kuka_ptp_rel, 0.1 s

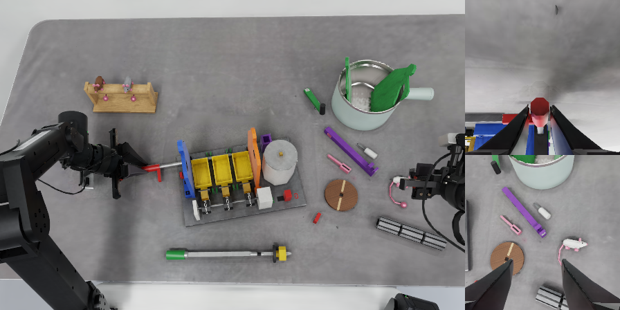R joints -16 55 60 -57 -19 -9, 257 -327 216, 59 11 -80, 1 -99 -13, 39. L joints 11 110 64 -42 41 -91, 341 252 31, 12 -63 -77, 98 19 0, 15. Camera -1 2 866, 41 4 -91, 2 -100 -3

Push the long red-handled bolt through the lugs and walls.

R: GRIP(39.6)
L: PTP_REL {A1 -0.51, A2 -0.12, A3 -0.09, A4 0.39, A5 -0.01, A6 -0.67}
L: GRIP(0.0)
